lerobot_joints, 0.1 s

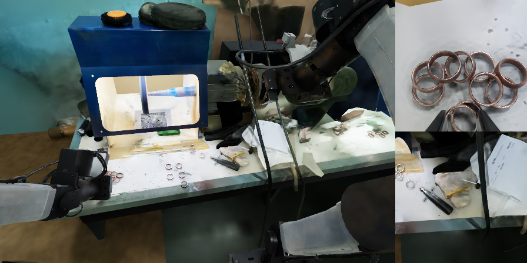R joints -12 77 99 -84 -7 -11, 277 -288 323, 48 2 -88, 1 -100 -1, 98. L joints -13 76 17 8 -4 -4, 282 196 20, 63 -8 -78, -13 -99 0, 22. Camera -84 -3 569, 72 -17 -68, -16 -98 8
{"right_j1.pos": -12.0, "right_j2.pos": 77.0, "right_j3.pos": 99.3, "right_j4.pos": -84.3, "right_j5.pos": -6.6, "right_j6.pos": -10.8, "right_grip.pos": 100, "left_j1.pos": -13.4, "left_j2.pos": 76.1, "left_j3.pos": 17.3, "left_j4.pos": 7.6, "left_j5.pos": -3.7, "left_j6.pos": -4.4, "left_grip.pos": 22}

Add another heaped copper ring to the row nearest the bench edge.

{"right_j1.pos": -12.0, "right_j2.pos": 77.0, "right_j3.pos": 99.3, "right_j4.pos": -84.3, "right_j5.pos": -6.6, "right_j6.pos": -10.8, "right_grip.pos": 100, "left_j1.pos": -13.6, "left_j2.pos": 72.0, "left_j3.pos": 17.4, "left_j4.pos": 6.2, "left_j5.pos": -4.1, "left_j6.pos": -4.4, "left_grip.pos": 13}
